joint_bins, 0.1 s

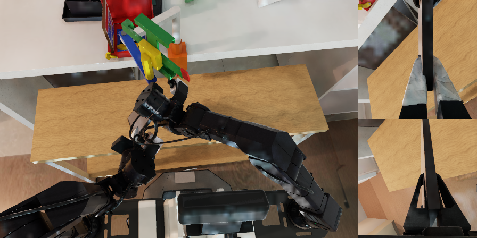R joints 59 133 -112 31 -12 85, 310 116 36, 51 41 -76, -32 -72 -61, 9. L joints -56 100 -11 -51 44 12, 255 158 15, 92 -9 -38, -32 -73 -61, 9. Camera 6 55 705, 38 -3 -93, -6 -100 0

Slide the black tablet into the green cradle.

128 128 128 128 128 128 0 128 128 128 127 128 128 64
